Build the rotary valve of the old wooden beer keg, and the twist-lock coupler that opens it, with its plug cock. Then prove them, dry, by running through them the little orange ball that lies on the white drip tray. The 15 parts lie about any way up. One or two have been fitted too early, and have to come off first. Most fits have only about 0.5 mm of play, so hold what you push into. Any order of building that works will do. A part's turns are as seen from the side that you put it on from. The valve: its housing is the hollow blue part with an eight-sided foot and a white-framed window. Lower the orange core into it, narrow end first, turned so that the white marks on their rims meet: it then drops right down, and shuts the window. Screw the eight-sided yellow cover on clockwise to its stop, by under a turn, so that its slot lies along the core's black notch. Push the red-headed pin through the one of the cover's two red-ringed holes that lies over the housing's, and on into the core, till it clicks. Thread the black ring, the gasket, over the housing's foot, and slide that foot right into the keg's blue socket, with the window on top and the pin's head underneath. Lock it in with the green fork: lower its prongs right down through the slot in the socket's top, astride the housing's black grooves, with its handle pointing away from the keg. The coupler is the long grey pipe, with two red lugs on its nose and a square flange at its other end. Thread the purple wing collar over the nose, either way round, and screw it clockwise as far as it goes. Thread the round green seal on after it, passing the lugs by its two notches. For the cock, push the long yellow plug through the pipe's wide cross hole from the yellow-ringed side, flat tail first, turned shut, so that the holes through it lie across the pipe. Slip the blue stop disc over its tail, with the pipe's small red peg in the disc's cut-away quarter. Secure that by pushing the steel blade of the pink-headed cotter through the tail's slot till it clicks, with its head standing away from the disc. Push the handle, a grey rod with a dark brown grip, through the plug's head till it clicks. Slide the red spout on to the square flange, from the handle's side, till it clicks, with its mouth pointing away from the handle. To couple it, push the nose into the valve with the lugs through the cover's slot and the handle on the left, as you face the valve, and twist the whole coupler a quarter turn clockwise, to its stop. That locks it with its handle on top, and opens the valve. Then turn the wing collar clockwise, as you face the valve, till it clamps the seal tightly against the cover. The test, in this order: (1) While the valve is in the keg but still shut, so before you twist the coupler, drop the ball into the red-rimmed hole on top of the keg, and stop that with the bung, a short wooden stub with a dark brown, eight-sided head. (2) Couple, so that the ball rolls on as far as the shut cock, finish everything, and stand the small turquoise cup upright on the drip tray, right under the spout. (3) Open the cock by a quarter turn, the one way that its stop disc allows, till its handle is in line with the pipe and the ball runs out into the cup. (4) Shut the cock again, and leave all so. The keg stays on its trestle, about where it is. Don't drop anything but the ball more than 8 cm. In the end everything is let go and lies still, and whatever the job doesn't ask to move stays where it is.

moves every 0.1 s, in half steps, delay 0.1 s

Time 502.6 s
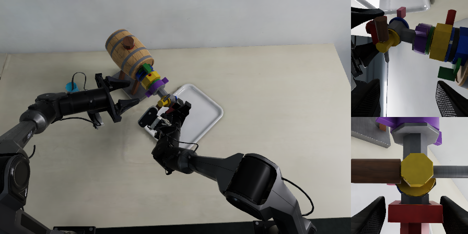C564 R501687353506545589562428532061 L471664352583538541457498590065

R503500503
hold
hold
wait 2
R500500500502500499472
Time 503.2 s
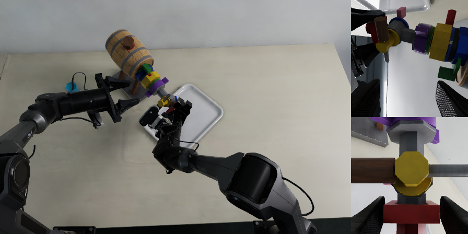C564 R502687353507545589562428532061 L471664352583538541457498590065

R500500500502500499472
R500500500500500500484
R499500498500500500488
R499500498500498500488
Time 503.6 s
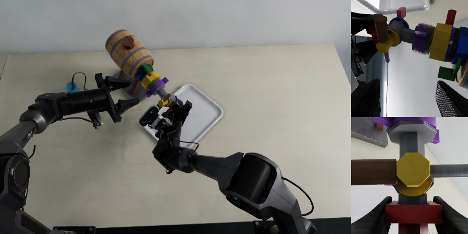C564 R502687353507545589562428531046 L471664352583538541457498590065

R499500498500498500488
hold
hold
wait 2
R499502498490498511490
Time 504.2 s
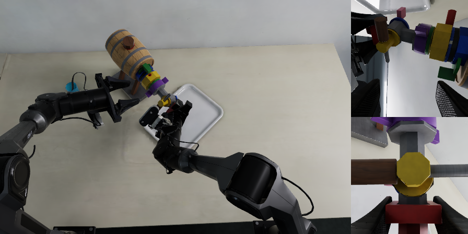C564 R502687353506544589562428531046 L471664352583538541457498590065

R498502496479494522490
R497502497472492532490
R497502497469492535490
R494502496468492536490
